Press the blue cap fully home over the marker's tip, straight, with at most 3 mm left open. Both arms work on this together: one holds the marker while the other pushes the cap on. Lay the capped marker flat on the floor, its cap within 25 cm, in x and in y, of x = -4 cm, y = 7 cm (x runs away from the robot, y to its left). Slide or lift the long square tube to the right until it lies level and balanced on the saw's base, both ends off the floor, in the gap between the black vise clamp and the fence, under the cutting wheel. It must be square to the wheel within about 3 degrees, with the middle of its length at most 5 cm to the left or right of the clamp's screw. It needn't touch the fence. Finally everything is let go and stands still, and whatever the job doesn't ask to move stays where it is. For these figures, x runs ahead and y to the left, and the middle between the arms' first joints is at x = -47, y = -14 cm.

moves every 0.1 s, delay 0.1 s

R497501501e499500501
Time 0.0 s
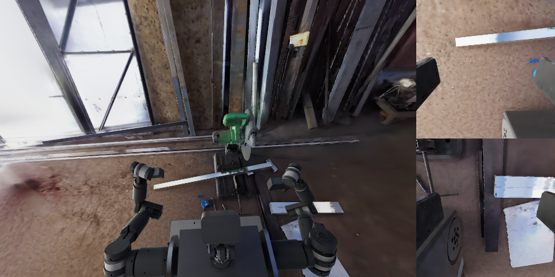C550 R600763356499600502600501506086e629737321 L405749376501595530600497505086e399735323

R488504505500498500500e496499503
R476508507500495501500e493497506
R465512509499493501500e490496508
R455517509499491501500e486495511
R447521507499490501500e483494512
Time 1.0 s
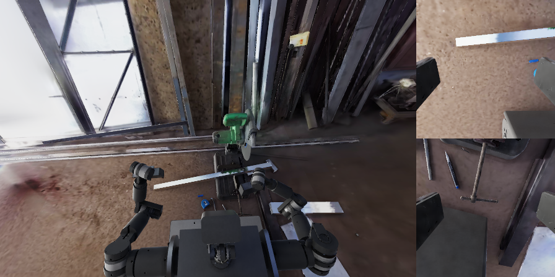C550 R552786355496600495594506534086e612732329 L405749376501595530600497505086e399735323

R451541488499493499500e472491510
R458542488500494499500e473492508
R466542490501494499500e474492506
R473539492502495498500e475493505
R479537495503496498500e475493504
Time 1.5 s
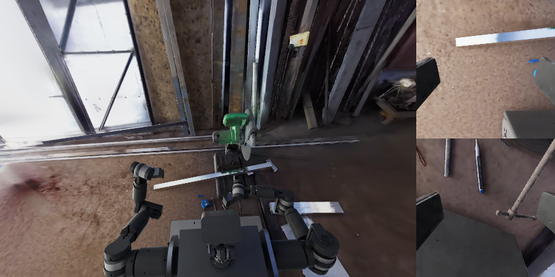C550 R531808347498600494590504544086e598727333 L405749376501595530600497505086e399735323

R484533498503496499500e479494503
R489527501503497499500e482495502
R493522502503498499500e485496501
R496516503502498499500e489497500
R499509503e493499500
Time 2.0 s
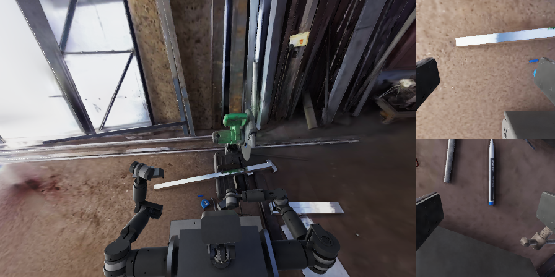C550 R525822346500600498588501548086e589725334 L405749376501595530600497505086e399735323

R500503502e498499500
R501501502
R501501503
R501501503
R501500503
R501500503
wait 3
R500500500501500500460 L511511500499506500493
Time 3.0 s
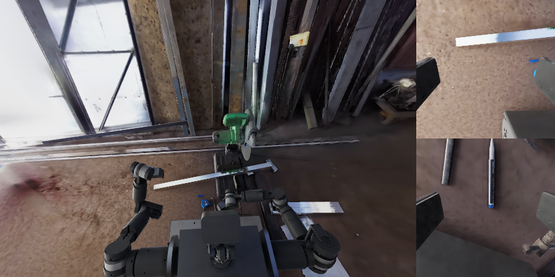C550 R525823346500600498588501548086e588725334 L405749376501595530600497505086e399736323

R500500500501500500460 L523522499499513501493
R500500500500500500467 L533532499499519501486
R500500500500500500480e502517491 L540539499499523501488
R500505501500501500534e501522488 L544542498499525501484
R500510500500503500538 L545544498499525501486
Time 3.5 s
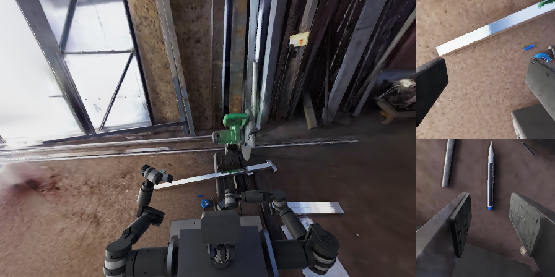C550 R525823347500600499588500548045e588728332 L421764377509596527596499473066e401743317

R501511502500503499496 L545545498500525501485
R501512503500503500481 L545544498501526500488
R501515502501504500472e498518488 L545544498501525500495
R502516502500504499476e496520486 L545544498501525500500
R502516502500504499492 L543545498502525499500e500503497
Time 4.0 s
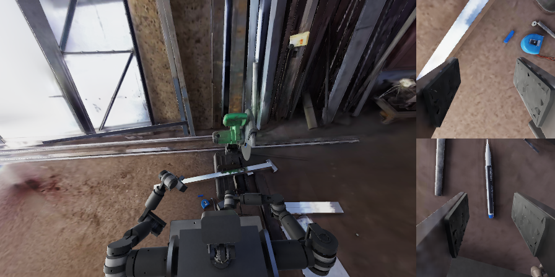C550 R525830348500600500590500543036e586733329 L445788378520596521571501430047e403750312

R502516502500504500500 L541546499503525499500e500502499
R502516502500504500500 L535551500504525498500
R502514501500504500500 L532553501504525498500
R502513501500503499500 L524554500503521498500
R503512501500503499500 L518554501503517498500
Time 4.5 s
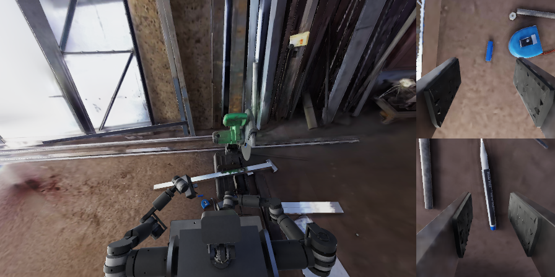C550 R525837350500600500593500536032e584737325 L465816378530594514529505405047e405751311

R502511500 L510548502502508499500
R502510500 L504540502
R502509499 L501532502
R503508498 L500525502
R503505498 L501512502e503494507
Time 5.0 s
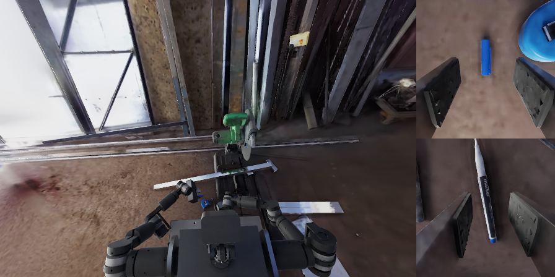C550 R525842352500600501594500534032e581739323 L469839379533594513519507402047e411750312

R502502498 L501502501e498496505
R502501497
R502501497
R503502498
R503502498
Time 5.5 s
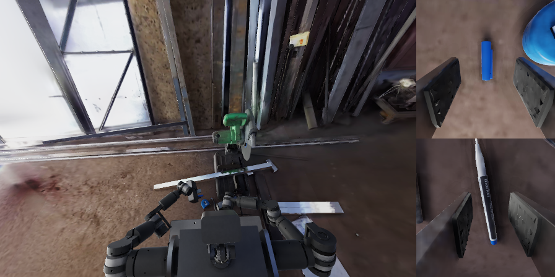C550 R525843351500600501594500534032e580739323 L470841380534593513519507402047e411748314

R501501499
hold
hold
hold
hold
R500505501502500501500 L502503500500500500489
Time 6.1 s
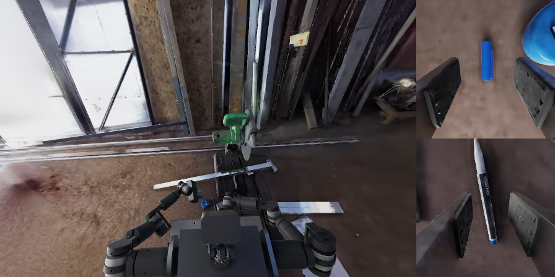C550 R525843351500600500594500534032e580740322 L470841380534593513519507402047e412748314

R500510503505500502500 L504507500500500500489
R499510503504501502500 L505509500500500500490
R501510502 L505509500500500500493
R500505500 L503507500
L501506501
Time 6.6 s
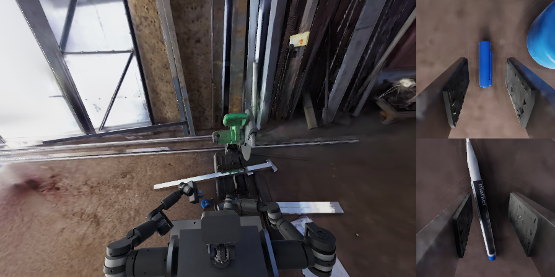C550 R526847353498600505594500533032e582742321 L471845380533593513519507402032e415747315

L500503500e501494506
L500500500e498496504
hold
hold
R500501500 L500501500
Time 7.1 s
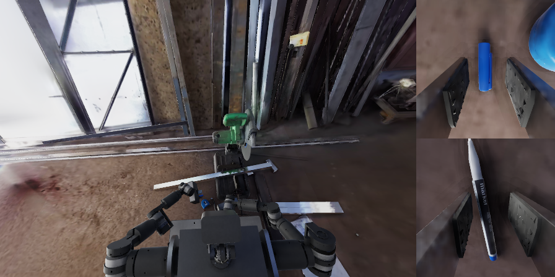C550 R525848352498600505594500533032e582742321 L471846380533593513519507402032e415745316

R500502500 L500502500
R499502500 L500502500
R500502500 L501502500
R500502500 L501502500
R500502500 L500502501
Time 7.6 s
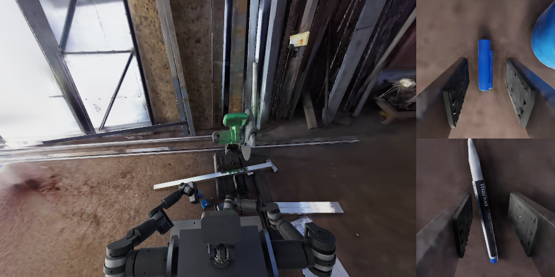C550 R525848352498600505594500533032e581742320 L471847380533593513519507402032e416745317

R500502500 L500502500
R500503500 L501502500
R499503500 L501502500e502495505
R500502500 L501501500e501495505
R500502500 L501501501
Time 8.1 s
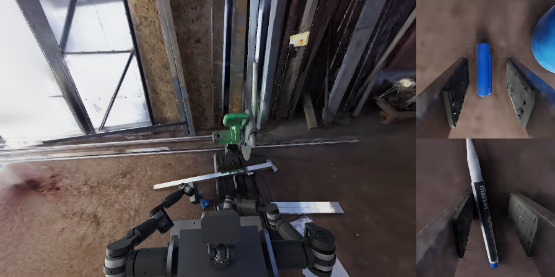C550 R525850353498600505594500533032e580742320 L472848380534593513519507402032e417744318

R500502500 L499502501
R500500500 L500500500
R500500500
R500500499
R500499500
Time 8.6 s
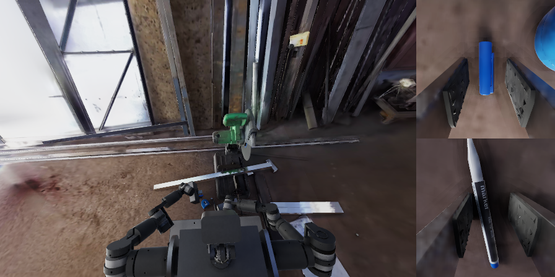C550 R525850352498600505594500533032e580742320 L471848380534593513519507402032e417743318

hold
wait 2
R500501500
R500502500
R500500500
R500500500
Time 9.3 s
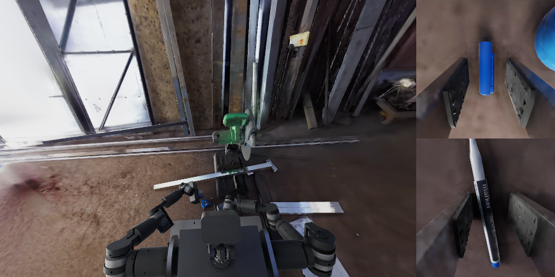C550 R525850352498600505594500533032e580742320 L471848380534593513519507402032e417743318

R501500500
R500498500
R500498499
hold
R500500501500500500469 L500501500500500500469
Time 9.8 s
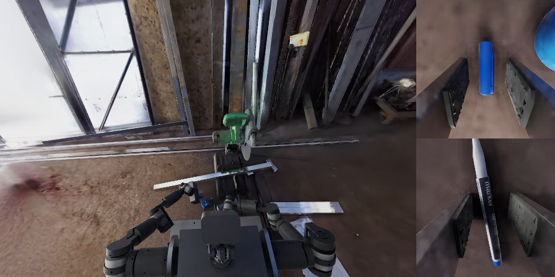C550 R525849352497600505594501533031e581742320 L471848380534593513519507402032e417743318

R500501501500500500469 L500501500500500500469
R500500500500500500492 L500500500500500500490
R500500500500500500493 L500501500500500500490
R501500500500500500493 L500501500500500500490
hold
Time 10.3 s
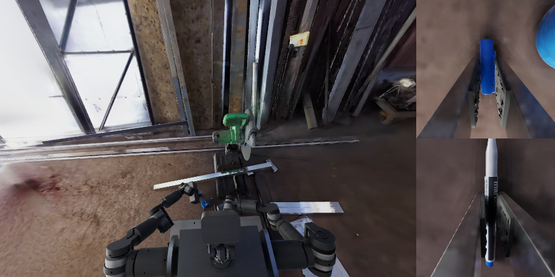C550 R525850352497600505594501533009e581742320 L471848380533593513519507402011e417743318

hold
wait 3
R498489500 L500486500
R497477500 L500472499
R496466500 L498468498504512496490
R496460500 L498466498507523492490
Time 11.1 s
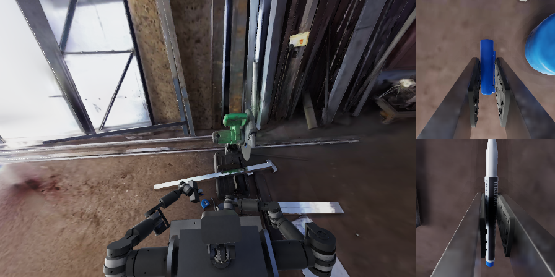C550 R524843351497600504594501534009e583740322 L472840381536592513515508401011e410745317

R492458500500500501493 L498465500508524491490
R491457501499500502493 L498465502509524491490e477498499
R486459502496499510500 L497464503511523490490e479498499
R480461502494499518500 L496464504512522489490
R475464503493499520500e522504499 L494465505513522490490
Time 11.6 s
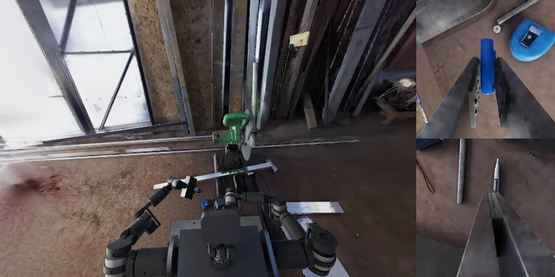C550 R518820351487599500593512534000e590734329 L471821380556583509471529409011e396745316

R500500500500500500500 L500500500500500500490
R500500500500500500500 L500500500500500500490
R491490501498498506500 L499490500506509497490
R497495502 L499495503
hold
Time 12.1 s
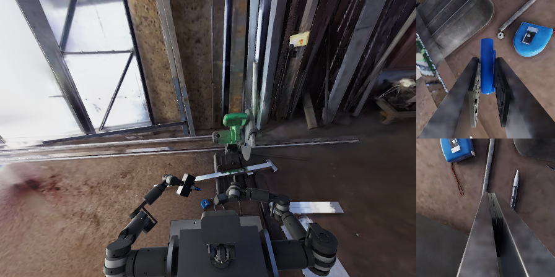C550 R513813352475597496590525535000e595735329 L469814382561579508461539417011e391743316

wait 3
R508513496500500497525
R515526491500501494525
R519536488500501492514
R522542487501501490505
R517540489501501491500
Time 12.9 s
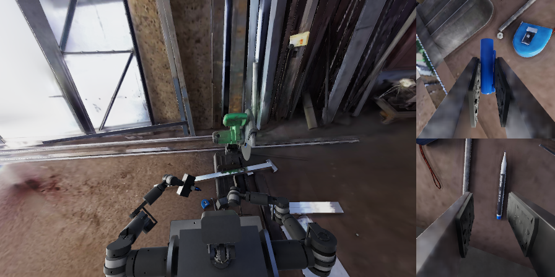C550 R523829348488599497594513533030e593739326 L469814382561579508461539416011e391743316

R510536493500501492500
R504528496500500495500
R499521498
R499511499
R499502499
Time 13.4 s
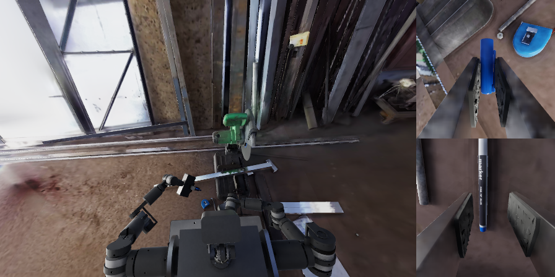C550 R525842346495600497594505533030e587742322 L469814382561579508461539416011e391743316

hold
hold
R498504500
R497508501
R497509501500501500500
R497509500
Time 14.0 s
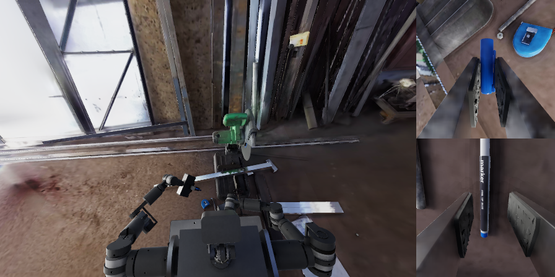C550 R524845346495600498595505532030e585743321 L469814382561579508461539416011e391743316

R498508499
R499507499
R499504500
hold
hold
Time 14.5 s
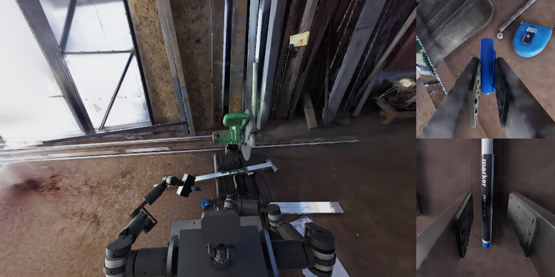C550 R524848346495600498595505532030e583744319 L469814382561579508461539416011e391743316

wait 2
R500501500
R500502500
R500502500
R500502500
R499502500
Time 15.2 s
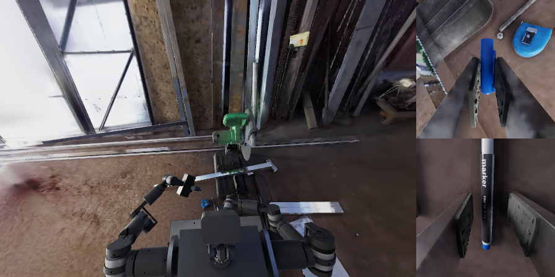C550 R524848346495600498595506532030e582744319 L469814382561579508461539416011e391743316

R500502500
R500502500
R500503500
R500502500
R500502500
